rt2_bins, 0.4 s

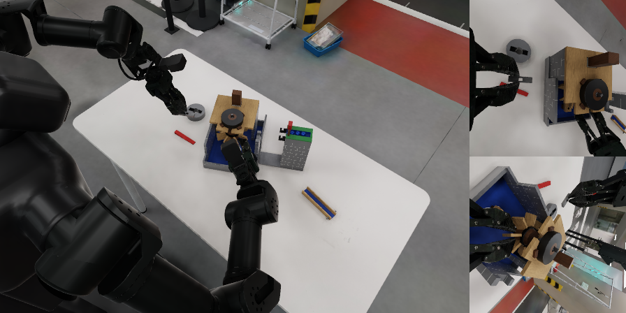R 526 -54 73, 59 71 -39, 81 -48 34, 15. L 489 161 111, 22 -37 -90, -86 -51 0, 14. Camera 17 -490 976, 42 37 -83, 65 -76 -1

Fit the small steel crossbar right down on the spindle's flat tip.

0 128 128 128 128 128 128 215 141 83 174 124 126 167 255
